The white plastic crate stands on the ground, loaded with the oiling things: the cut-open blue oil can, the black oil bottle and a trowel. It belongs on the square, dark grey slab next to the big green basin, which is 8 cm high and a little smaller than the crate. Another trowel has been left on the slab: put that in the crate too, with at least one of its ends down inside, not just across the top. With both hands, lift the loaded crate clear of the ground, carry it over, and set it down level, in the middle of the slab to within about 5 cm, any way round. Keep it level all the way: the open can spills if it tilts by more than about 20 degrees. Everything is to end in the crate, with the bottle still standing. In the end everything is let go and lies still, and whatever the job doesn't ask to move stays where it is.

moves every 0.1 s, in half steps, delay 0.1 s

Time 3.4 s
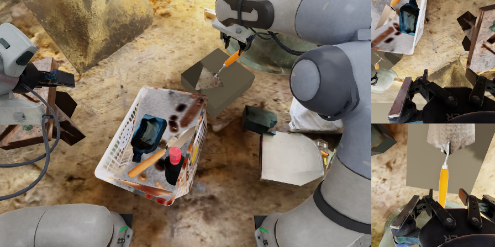C563 R548675420500600500421500561063e573578307 L414618336503587550400503501088e427577185

R503496497
R503496497
R503496497
R503498497
R503498497
R503498497
R500498497
hold
R500516497
R500534497
R500564497
R497592500
R496594504
R496586507
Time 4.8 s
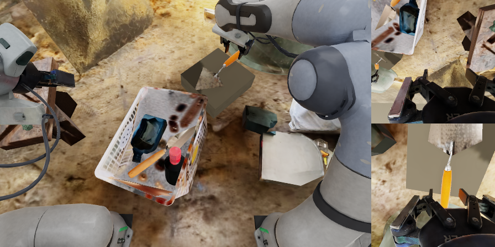C563 R548683419500600499421501561063e572580308 L414618336503587550400503501088e427577185

R496566507503500500493
R497548506504500502493
R497530506504500502460
R498518504504500502460
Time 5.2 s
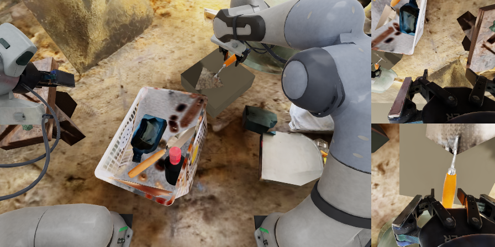C563 R548692419501600498421501561054e572583311 L414618336503587550400503501088e427577185

R498512504504500502460
R498510504504500502462
R499510501503500500474
R499510501501500501474
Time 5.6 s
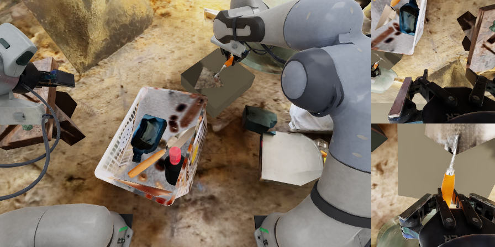C563 R548692419500600499421501561026e572583311 L414618336503587550400503501088e427577185

R499500501501500501474
R499488501
R499456501
R499424501
R493388493
R489362483
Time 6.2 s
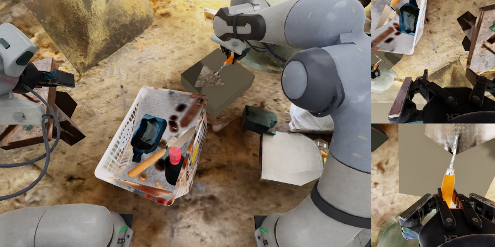C563 R548688420501600499421501561026e572582310 L414618336503587550400503501088e427577185

R480364470
R471376461
R470410462
R473440465500500506490
